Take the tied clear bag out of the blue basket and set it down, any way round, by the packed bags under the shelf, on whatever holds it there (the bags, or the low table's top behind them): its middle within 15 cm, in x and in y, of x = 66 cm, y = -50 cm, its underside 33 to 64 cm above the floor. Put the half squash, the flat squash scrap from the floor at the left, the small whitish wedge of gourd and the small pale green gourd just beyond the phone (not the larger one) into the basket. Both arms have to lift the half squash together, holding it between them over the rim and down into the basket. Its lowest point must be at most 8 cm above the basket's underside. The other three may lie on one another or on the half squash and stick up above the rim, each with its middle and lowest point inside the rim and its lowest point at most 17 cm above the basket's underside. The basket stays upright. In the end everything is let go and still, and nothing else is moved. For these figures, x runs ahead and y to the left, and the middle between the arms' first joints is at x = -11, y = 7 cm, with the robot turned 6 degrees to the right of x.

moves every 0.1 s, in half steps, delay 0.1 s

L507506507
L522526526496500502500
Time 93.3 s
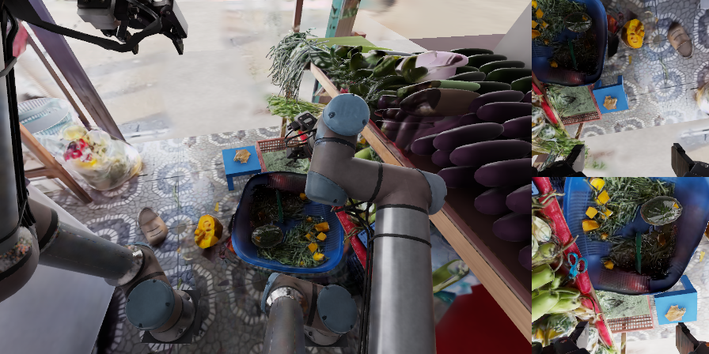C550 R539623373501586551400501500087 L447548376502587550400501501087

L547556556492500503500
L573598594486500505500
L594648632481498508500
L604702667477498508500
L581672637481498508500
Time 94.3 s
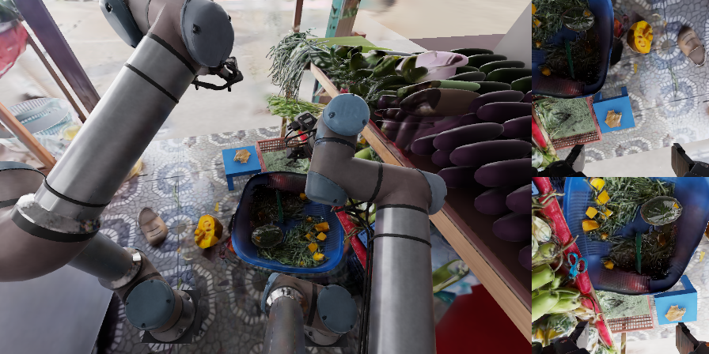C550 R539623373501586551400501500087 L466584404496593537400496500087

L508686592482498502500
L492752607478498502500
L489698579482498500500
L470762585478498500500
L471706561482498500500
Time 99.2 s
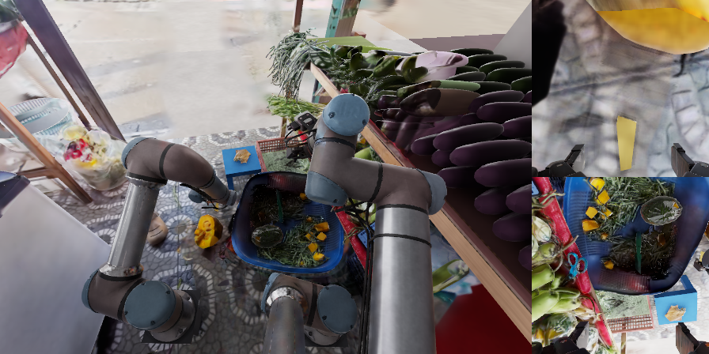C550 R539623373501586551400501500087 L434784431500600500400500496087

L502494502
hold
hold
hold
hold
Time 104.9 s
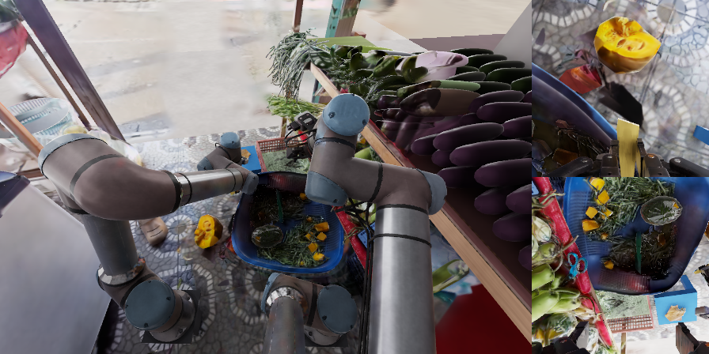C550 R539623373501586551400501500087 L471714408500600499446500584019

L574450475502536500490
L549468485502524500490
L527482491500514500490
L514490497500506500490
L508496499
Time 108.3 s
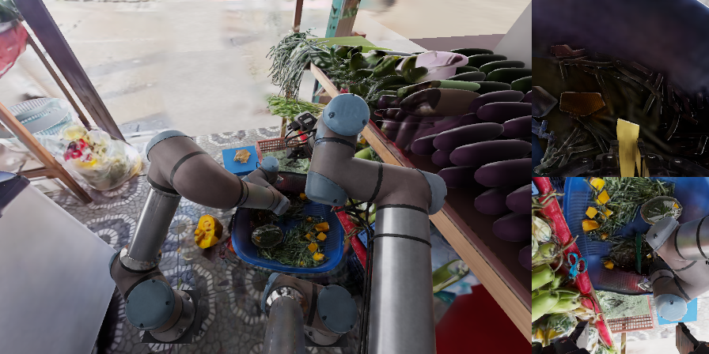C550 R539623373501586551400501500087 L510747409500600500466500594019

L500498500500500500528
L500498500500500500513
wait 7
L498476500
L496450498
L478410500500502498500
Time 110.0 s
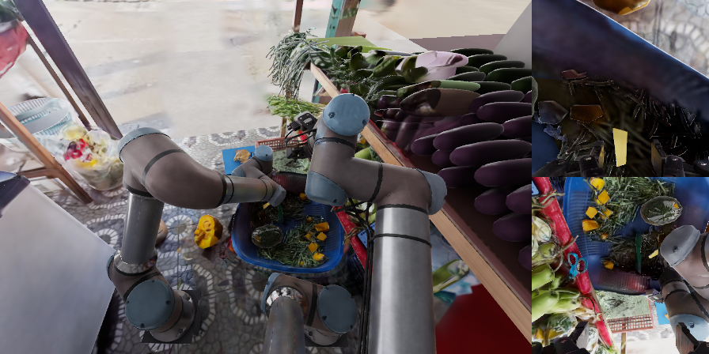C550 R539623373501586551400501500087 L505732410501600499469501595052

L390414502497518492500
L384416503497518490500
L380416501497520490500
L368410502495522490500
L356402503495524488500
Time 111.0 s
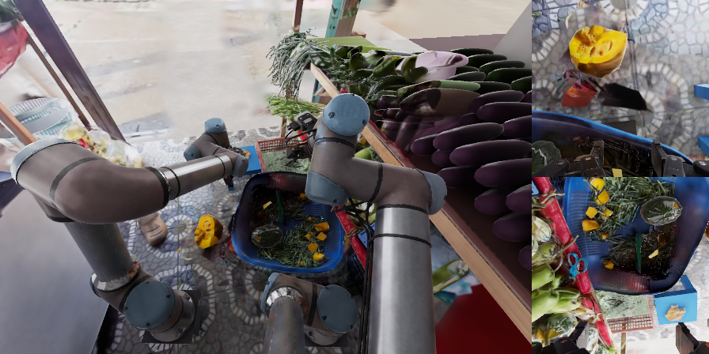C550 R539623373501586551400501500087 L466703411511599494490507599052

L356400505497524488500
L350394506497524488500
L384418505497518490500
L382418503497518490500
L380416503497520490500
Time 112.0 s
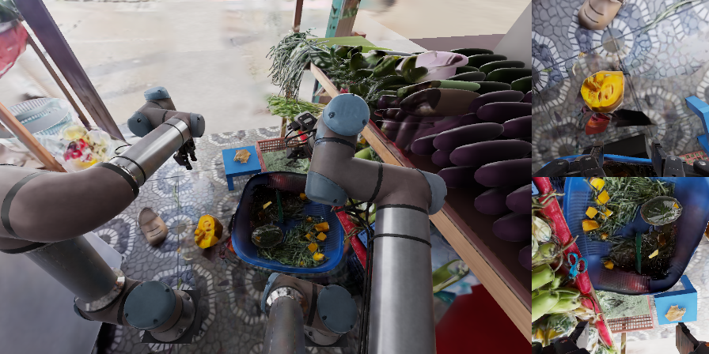C550 R539623373501586551400501500087 L425674412520597487514511598052

L380420503497518490500
L368412504495520488500
L374416506497520490500
L384422505497520490500
L418444503497514494500
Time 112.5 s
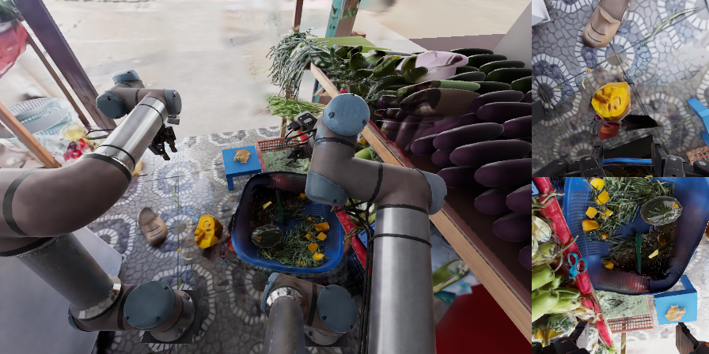C550 R539623373501586551400501500087 L406661413523596483524512596052

L446466501498510496500
L470482501
L486492501
L492498501
hold
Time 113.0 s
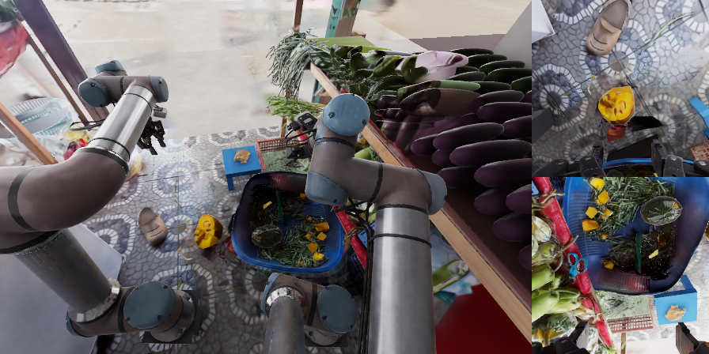C550 R539623373501586551400501500087 L398656413524595481530512595052

hold
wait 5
R509508505500504500500
R528528518498516502500
R561560535494534505500
R601600551491554509500
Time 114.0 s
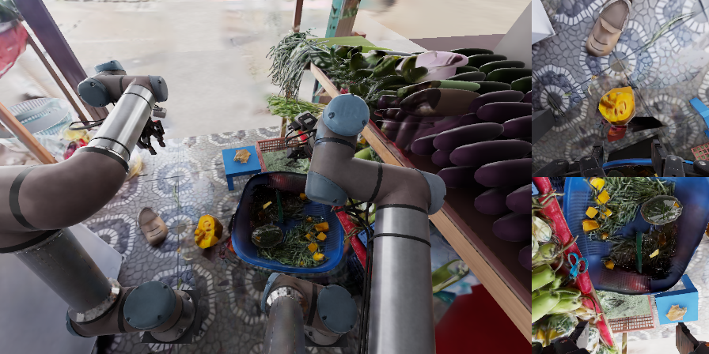C550 R540623373502586551400501502087 L397656413524595480530512595052

R640638559489576511500
R672674557487594513500
R642644541491578509500
R659664528491590509500
R669680509491598509500
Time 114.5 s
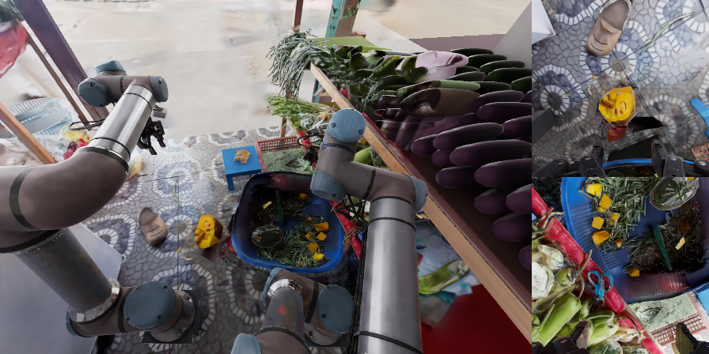C550 R559643381515589543408497538087 L397656413524595480530512595052

R686704489493612509500
R649664484495590507500
R649670464496594504500
R640668445498594502500
R636668429498598500500
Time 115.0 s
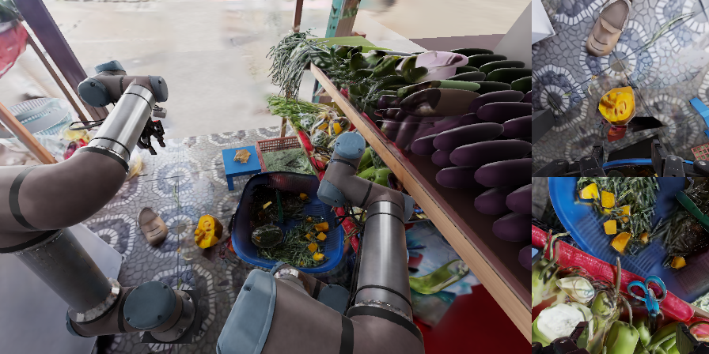C550 R581666382528591530434496575087 L397656413524595480530512595052

R623660418500594500500
R603636420500582498500
R574602435500562498500
R548566453500540498500
R526538472500524500500
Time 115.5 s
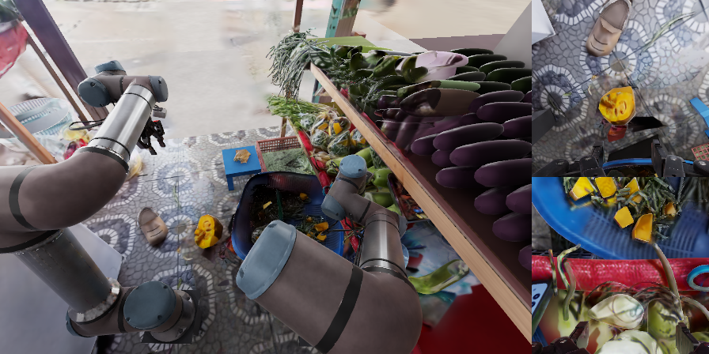C550 R601691371539591513477496597087 L397656413524595480530512595052

R513520485500512500500
R505510491500506500500
R504506496
R502504498
hold
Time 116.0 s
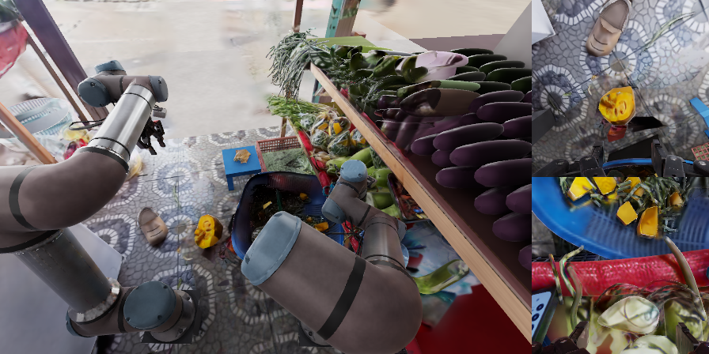C550 R603694368540591510484496599087 L397656413524595480530512595052

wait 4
R504510502
R510520501
R514530503
R518538502500498498500
R518542504
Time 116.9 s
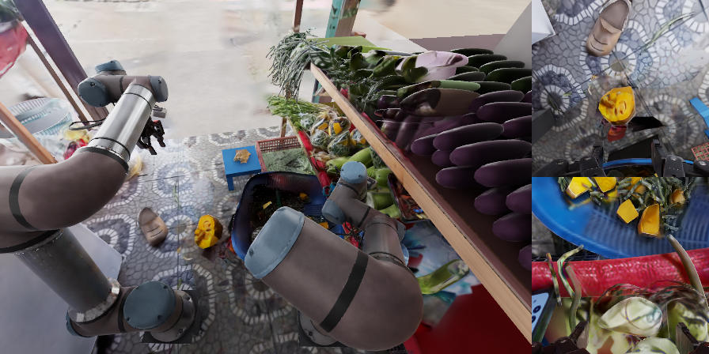C550 R604696368540591510484496599087 L397656413524595480530512595052

R520544504
R520546504502496498500
R520544504
R514534503
R508522501
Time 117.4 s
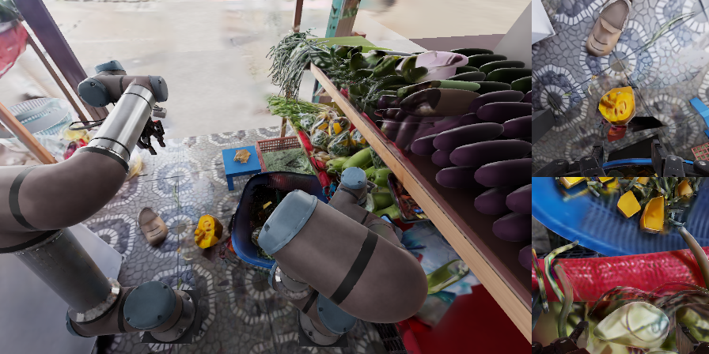C550 R607703369541591511483496598087 L397656413524595480530512595052

R504514502
R502508500
R500504500500500500460
R500502500500500500460
R498498498500500500460
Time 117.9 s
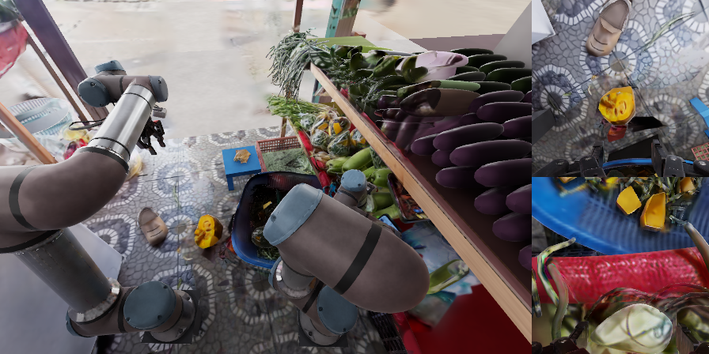C550 R608705369541590512482495598088 L397656413524595480530512595052

R498496498
R484470495498500500460
R474452496498500500460
R446426499500500500460
R418410500
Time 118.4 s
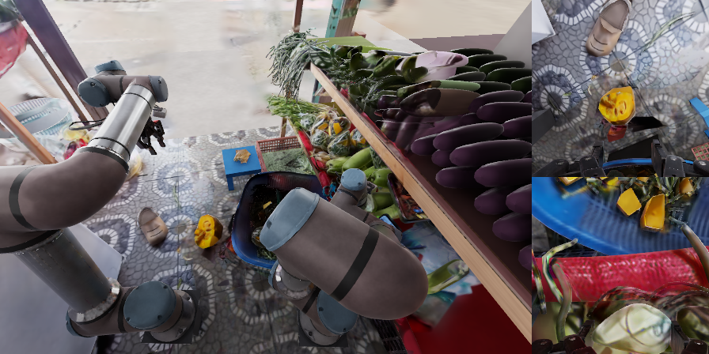C550 R607702369541590511483496598077 L397656413524595480530512595052

R392404500
R374400502
R364398502
R357398501
R354400501
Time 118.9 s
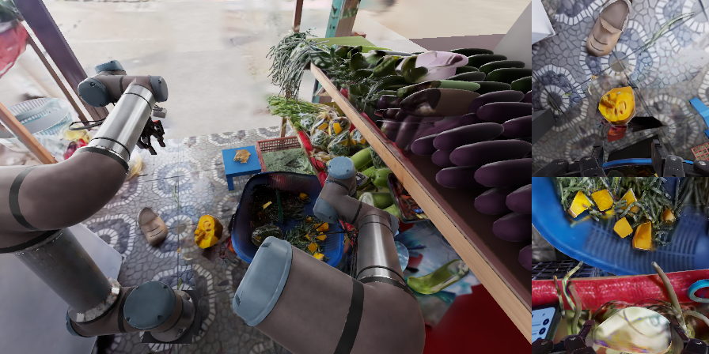C550 R591688369541591511483496598076 L397656413524595480530512595052

R351400500
R353400499
R353402499
R371412500
R387422498
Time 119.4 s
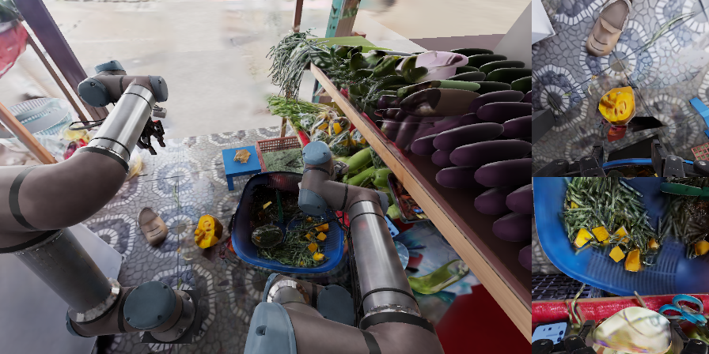C550 R569674369541591511483496598076 L397656413524595480530512595052

R420444499
R448462499
R472478501
R486488501
R492494501
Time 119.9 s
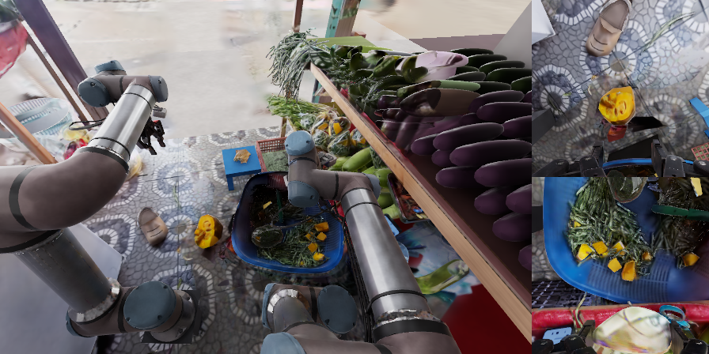C550 R558667369541590511483496598076 L397656413524595480530512595052

R496496500
hold
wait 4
R501510506
R500538524498506500490
R498582548498514500490
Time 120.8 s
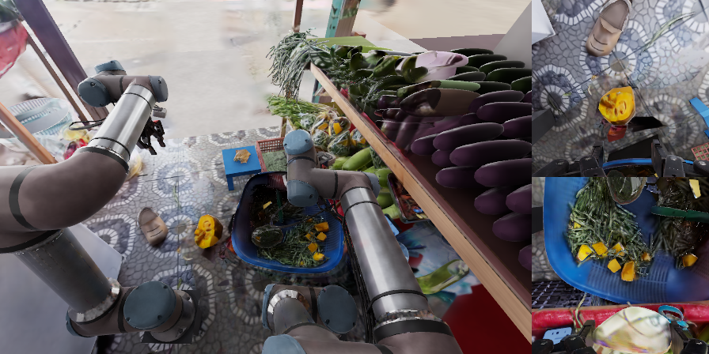C550 R557666369541590512483495598076 L397656413524595480530512595052

R496638569496524498490
R491694581498532498490
R485744582498538496490
R487702559498530496490
R484728546497534494490
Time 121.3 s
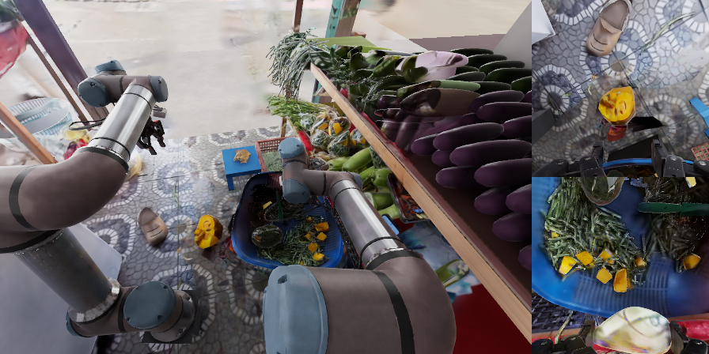C550 R556687379543590505495496600076 L397656413524595480530512595052

R482748524497536492490
R485700511499528494490
R483720493499532492490
R484722473499532492490
R484724459499532490490
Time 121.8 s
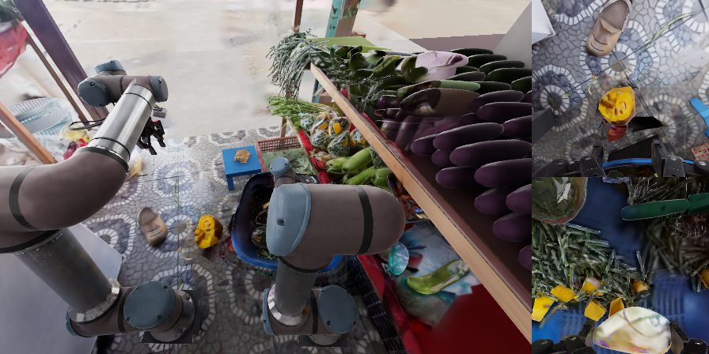C550 R554716384546589498510497599076 L397656413524595480530512595052

R485704451501528490490
R490660453501522492490
R493606463499514494490
R496562474500508496490
R499534484
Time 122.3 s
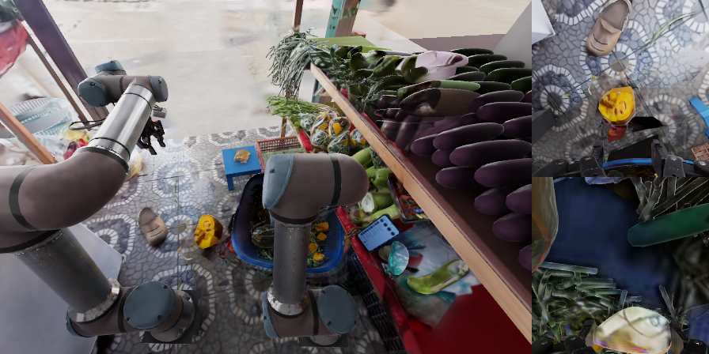C550 R552746379549587492524496597076 L397656413524595480530512595052

R499516490
R499510494
R500506496
R500504496
hold
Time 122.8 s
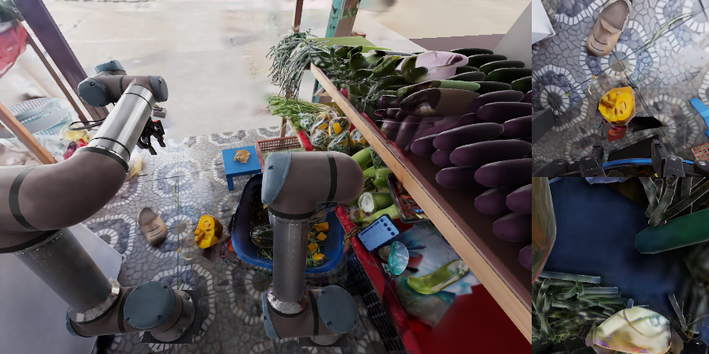C550 R552749377549586491525496597076 L397656413524595480530512595052

hold
hold
hold
R500498500500500500514
R500498502500500500512
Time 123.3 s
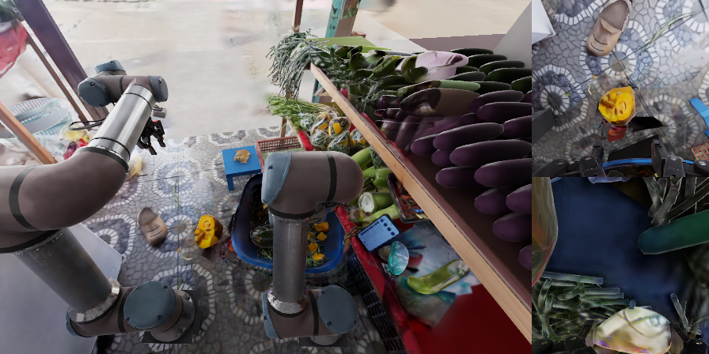C550 R552750377550586491525496597076 L397656413524595480530512595052

R500498502500500500512
R500498502500500500512
R500498502500500500511
hold
hold
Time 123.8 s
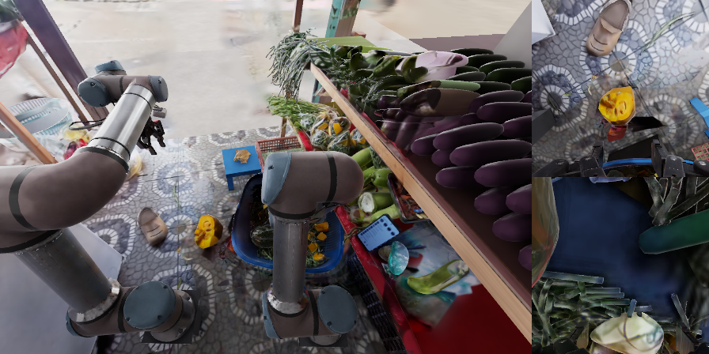C550 R552749377550586490525496597088 L397656413524595480530512595052

hold
hold
hold
hold
hold
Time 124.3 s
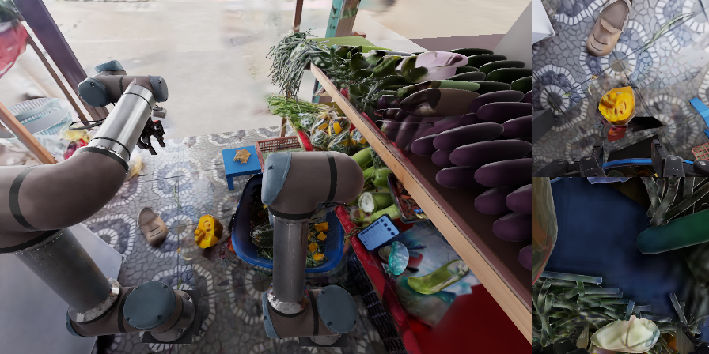C550 R552749377550586490525496597088 L397656413524595480530512595052

R494474499
R488446497
R484400497500498500500
R482362498500494500500
R484332499498490500500
R488314499496488498500
R492352499496490498500
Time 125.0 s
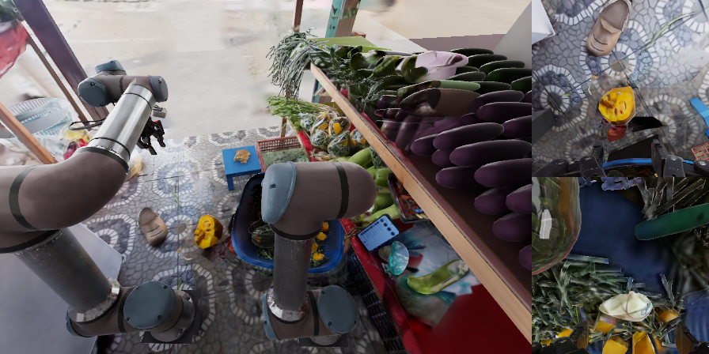C550 R550734377550586491524496597088 L397656413524595480530512595052

R496348496496488498500
R498344496496488498500
R498350496498488498500
R498356498498488498500
R498394498498490498500
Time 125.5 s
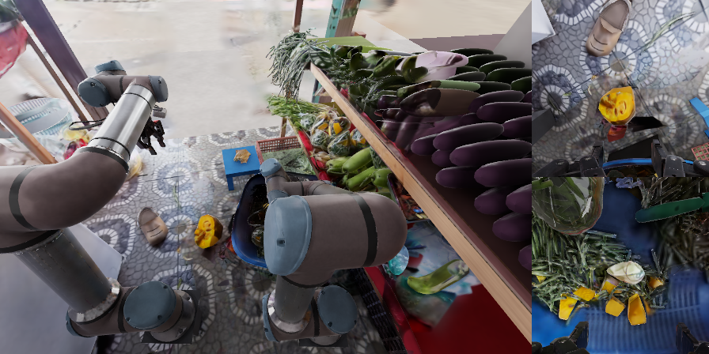C550 R549710377551586492518498598088 L397656413524595480530512595052

R498430498498494498500
R498460498
R498480498
R500490500
R500496500
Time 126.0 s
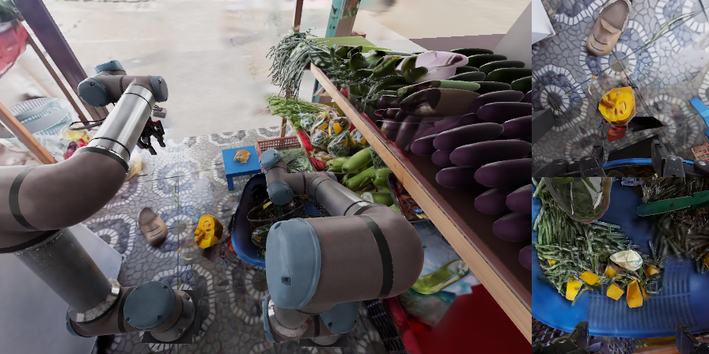C550 R549700377552585493515499599088 L397656413524595480530512595052

hold
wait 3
R506502497498498498500
R527500491488494495500
R556496481473486488500
R593490465452478482500
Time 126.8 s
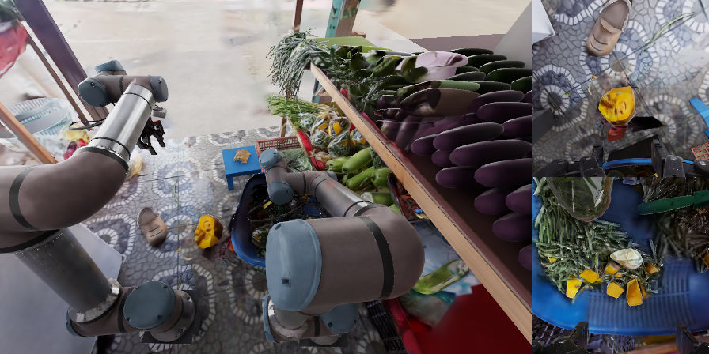C550 R550699377553585493513500599088 L397656413524595480530512595052

R626482454432470478500
R651470442411462476500
R669458434396456477500
R678446429382452483500
R680438429373450490500
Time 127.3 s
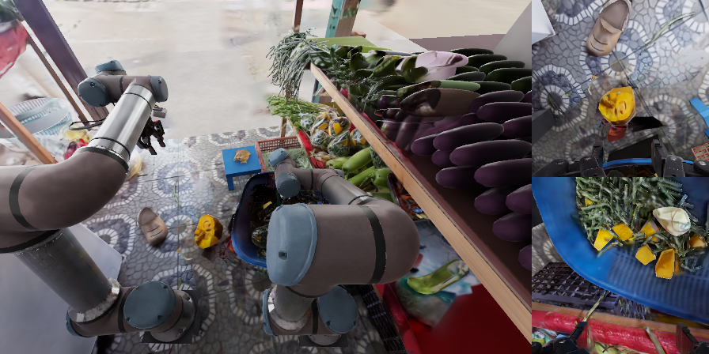C550 R569696370565572474499535594088 L397656413524595480530512595052

R677432434367452498500
R667430441368456506500
R650432448375462511500
R631438458387468514500
R608448468405474515500
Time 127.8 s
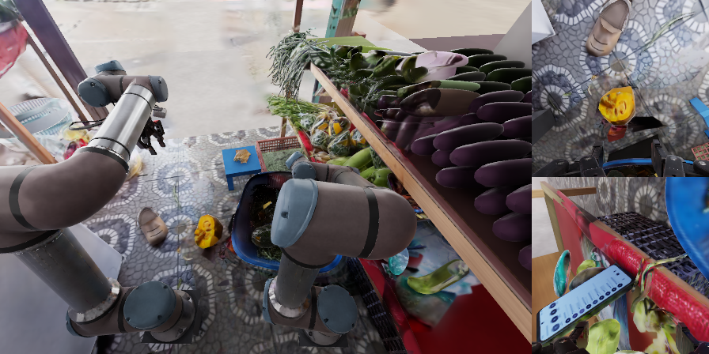C550 R594686360575545452482585550088 L397656413524595480530512595052

R578462479429482513500
R551476487453488510500
R530488493472494507500
R516494497486496503500
R508498497492498501500
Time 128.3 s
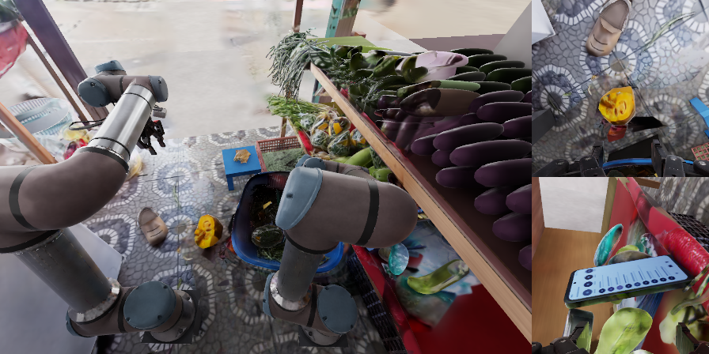C550 R605680357578531446473595515088 L397656413524595480530512595052

R504500498
hold
hold
hold
hold
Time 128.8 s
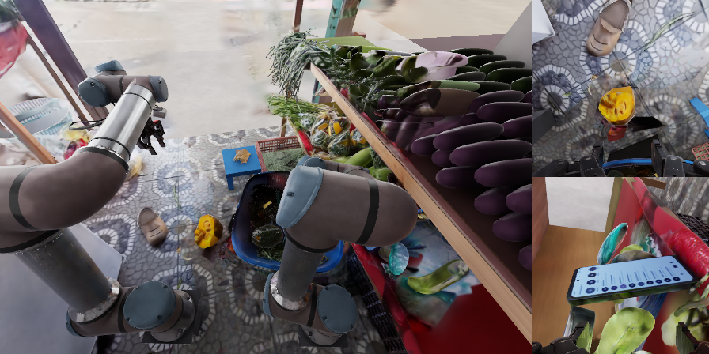C550 R606680357578530445473595512088 L397656413524595480530512595052

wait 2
R510504495502502502500
R521506490504504502500
R531510485504506502500
R537510483504508502500
R531508485504506502500
R533510485504506502500
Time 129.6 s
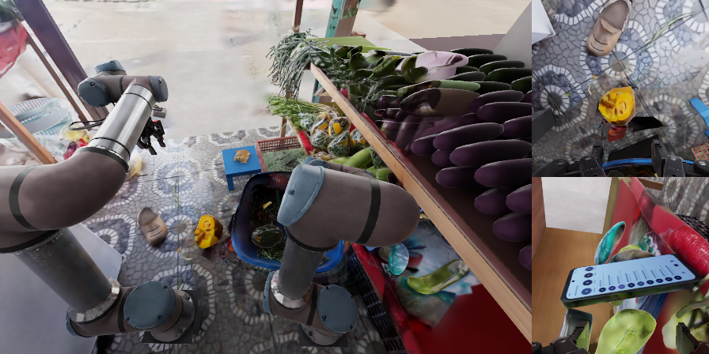C550 R609681355577531444472595515088 L397656413524595480530512595052

R535510483504506502500
R539512482504506502500
R540512480504508502500
R533510483504506500500
R523506488
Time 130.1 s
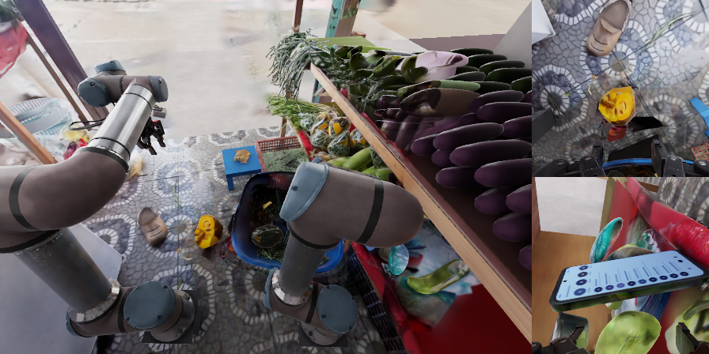C550 R614683353575532442472595517088 L397656413524595480530512595052

R513502493
R508500497
R504500500
R502500500500500500460
R500500500500500500460
